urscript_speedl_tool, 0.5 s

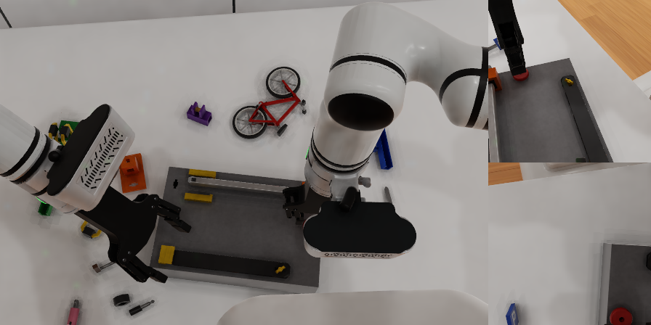R 91 660 234, 0 100 1, -100 0 2, 33. L -95 649 186, 59 77 -24, -38 1 -92, 62. Camera 753, 0 91 43, 100 0 0

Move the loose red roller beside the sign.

speedl(in_tool([0.003, 0.001, 0.034, 0.00, 0.00, -0.01]), a=5) # right
rq_move(118) # right
speedl(in_tool([0.000, 0.000, 0.000, 0.00, 0.00, 0.00]), a=5) # left
rq_move(0) # left
